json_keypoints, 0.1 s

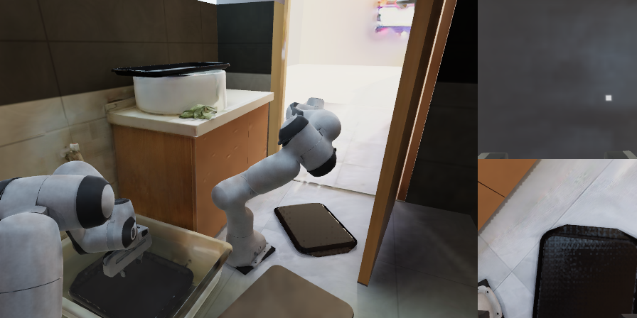R -133 -844 350, 13 12 -98, -73 -66 -18, 78. L 309 -90 85, -3 2 -100, -2 -100 -2, 59. Camera -418 477 864, 40 -83 -38, -90 -44 0
{"right": {"points": [-149.0, -858.8, 468.5, -97.4, -811.7, 359.3, -168.9, -876.3, 341.6]}, "left": {"points": [312.1, -91.8, 204.7, 307.9, -129.1, 84.1, 309.2, -50.5, 85.4]}}

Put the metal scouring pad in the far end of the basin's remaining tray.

{"right": {"points": [-149.0, -858.8, 468.5, -97.4, -811.8, 359.3, -168.9, -876.3, 341.7]}, "left": {"points": [257.4, -80.3, 213.8, 257.1, -119.5, 93.7, 256.9, -40.7, 93.9]}}
